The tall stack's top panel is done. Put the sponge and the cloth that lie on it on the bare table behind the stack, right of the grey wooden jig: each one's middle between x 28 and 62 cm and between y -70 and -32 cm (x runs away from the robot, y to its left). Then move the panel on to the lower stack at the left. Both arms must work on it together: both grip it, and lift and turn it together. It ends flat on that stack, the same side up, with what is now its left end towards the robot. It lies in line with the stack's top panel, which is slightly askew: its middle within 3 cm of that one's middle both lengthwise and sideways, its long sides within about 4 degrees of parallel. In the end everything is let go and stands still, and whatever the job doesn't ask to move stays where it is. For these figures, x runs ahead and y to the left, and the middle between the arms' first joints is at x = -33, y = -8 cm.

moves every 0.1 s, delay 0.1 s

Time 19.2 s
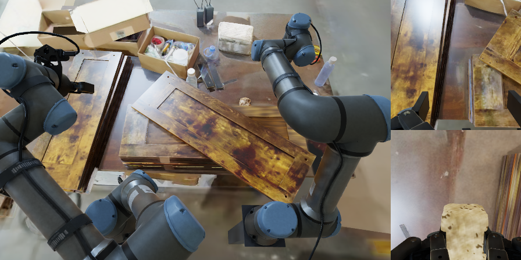C563 R591736444500600500500500400037 L394667373500588548600501499087

R504503504
hold
hold
hold
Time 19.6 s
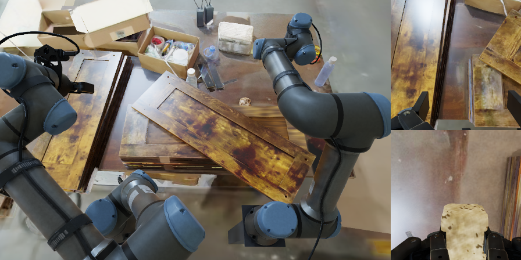C563 R592737445500600500499500400037 L394667373500588548600501499087

R501513503
R501546508
R501588510
R500619506
R500627498
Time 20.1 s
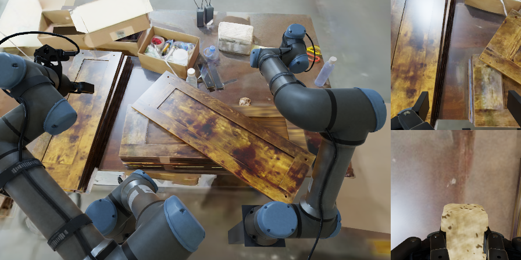C563 R592762448500600500499500400037 L394667373500588548600501499087

R500612491
R500577489
R500536493
R500509498
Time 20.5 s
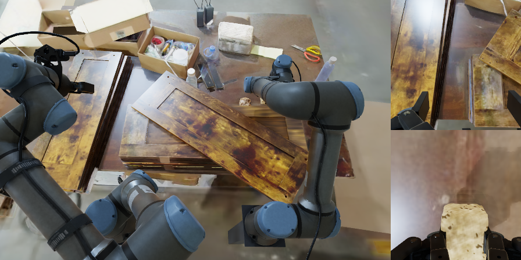C563 R592793445500600500499500400037 L394667373500588548600501499087

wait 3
R500501500
R500502500
R500503500
R500504500
R500504500
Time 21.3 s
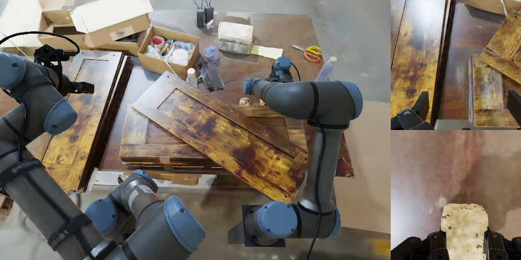C563 R592794445500600500499500400037 L394667373500588548600501499087

R500502500
R500502500
R500502500
R500503500
R500503500
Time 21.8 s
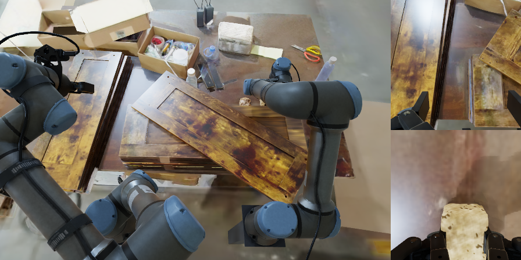C563 R592794445500600500499500400037 L394667373500588548600501499087

R500504500
R500500500
R500500500
R500499499
